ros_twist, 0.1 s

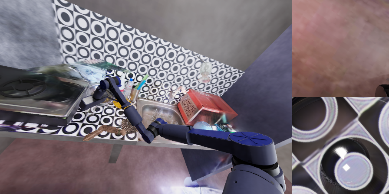R 764 -178 119, 39 13 -91, 30 -95 0, 70. L 389 426 -244, 42 1 -91, 1 -100 0, 82. Base. Head -41 44. Camera 243 -38 685, 51 -64 -58, -58 -75 32

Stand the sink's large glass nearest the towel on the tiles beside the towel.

right_twist: {linear: {x: -0.002, y: 0.016, z: -0.082}, angular: {x: 0.01, y: -0.03, z: 0.03}}
right_gripper: {position: 0.056}
left_twist: {linear: {x: 0.000, y: 0.000, z: 0.000}, angular: {x: 0.00, y: 0.00, z: 0.00}}
left_gripper: {position: 0.082}
cmd_vel: {linear: {x: 0.000, y: 0.000}, angular: {z: 0.00}}
head: {pan: 0.00, tilt: 0.00}
